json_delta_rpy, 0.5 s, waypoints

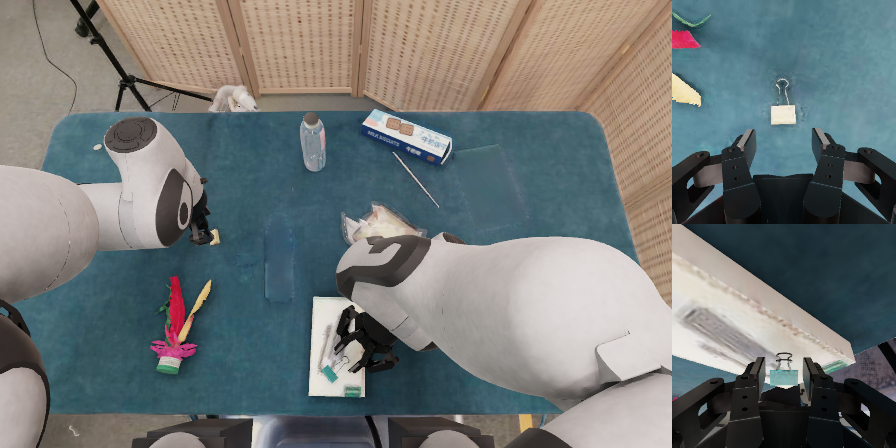R 202 -70 49, -42 50 -76, -77 -64 0, 34. L 467 224 83, 0 0 -100, 97 25 0, 50. Camera 151 -47 873, 37 0 -93, -1 -100 0

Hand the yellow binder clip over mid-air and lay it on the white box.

{"right": {"position": {"x": 6.3, "y": -6.3, "z": 39.1}}, "left": {"position": {"x": -0.9, "y": 0.3, "z": -33.0}, "rotation": {"roll": -0.1, "pitch": 0.0, "yaw": 0.0}}}
